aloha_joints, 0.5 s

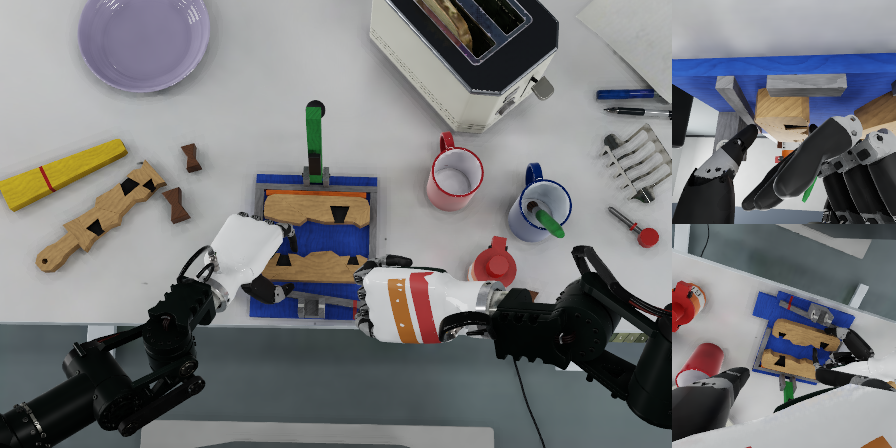R joints 104 -56 -22 113 -129 -14 23, 308 -98 262, 13 12 -98, -33 94 7, 49, tips -52 99 198, -57 165 213, -54 106 159, -75 108 152, -95 111 146. L joints -29 13 -25 -80 113 1 27, 383 31 34, -8 -74 -67, 100 -9 -3, 45, tips 34 104 189, 38 180 197, 42 129 142, 58 138 132, 77 145 123. Camera 166 -37 1260, 22 1 -97, 3 -100 0
[-0.513, 0.224, -0.441, -1.390, 1.967, 0.015, 0.466, 0.44, 0.034, 0.104, 0.189, 0.038, 0.180, 0.197, 0.042, 0.129, 0.142, 0.058, 0.138, 0.132, 0.077, 0.145, 0.123, 1.809, -0.980, -0.387, 1.979, -2.247, -0.251, 0.402, 0.50, -0.052, 0.099, 0.198, -0.057, 0.165, 0.213, -0.054, 0.106, 0.159, -0.075, 0.108, 0.152, -0.095, 0.111, 0.146]

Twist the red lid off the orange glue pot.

[-0.616, 0.275, -0.506, -1.400, 1.838, -0.146, 0.430, 0.50, 0.034, 0.104, 0.189, 0.038, 0.180, 0.197, 0.042, 0.129, 0.142, 0.058, 0.138, 0.132, 0.077, 0.145, 0.123, 1.676, -1.020, -0.448, 1.871, -2.276, -0.368, 0.364, 0.45, -0.051, 0.100, 0.197, -0.057, 0.165, 0.213, -0.054, 0.106, 0.159, -0.075, 0.108, 0.152, -0.095, 0.111, 0.146]
